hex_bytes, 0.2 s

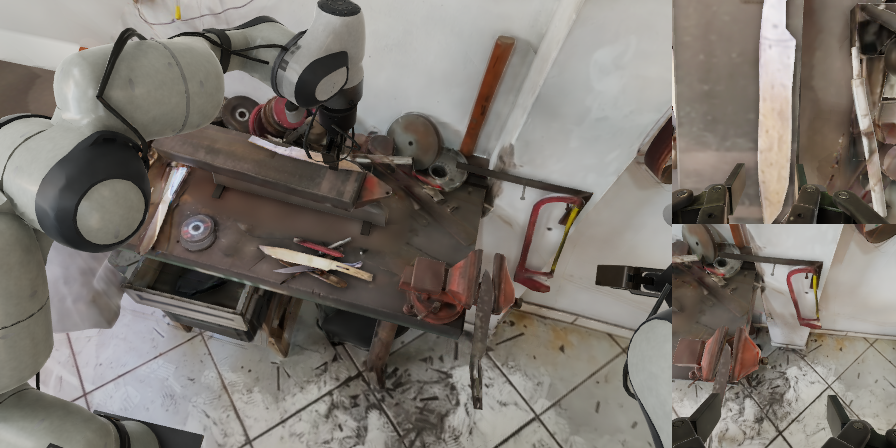R 413 564 267, 9 88 46, 98 -1 -19, 88. L 2 754 660, -1 100 1, 28 -1 96, 45. Camera 957, 0 84 54, 100 0 0

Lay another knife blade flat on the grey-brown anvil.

8008008008008008000038A36AB73181E8407E67B9
